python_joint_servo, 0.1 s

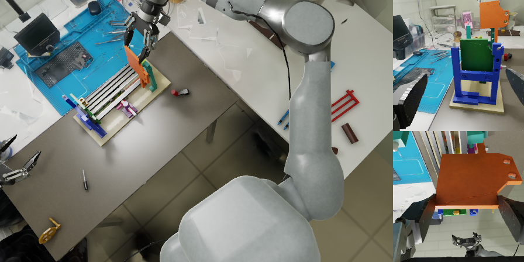R joints 53 61 -84 56 -120 16 84, 580 -61 261, -13 60 -79, -99 -14 6, 68. L joints 120 20 -56 -73 -104 -26 72, 525 329 212, 40 -90 -17, -91 -41 1, 83. Camera 98 34 1074, 22 -14 -96, -55 -84 0
right.servo_j([0.918, 1.066, -1.466, 0.971, -2.089, 0.282, 1.468])
right.gripper.move(0.068)
left.servo_j([2.097, 0.343, -0.986, -1.268, -1.810, -0.453, 1.264])
left.gripper.move(0.083)

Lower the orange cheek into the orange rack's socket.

right.servo_j([0.927, 1.187, -1.514, 0.814, -2.123, 0.198, 1.527])
right.gripper.move(0.027)
left.gripper.move(0.084)
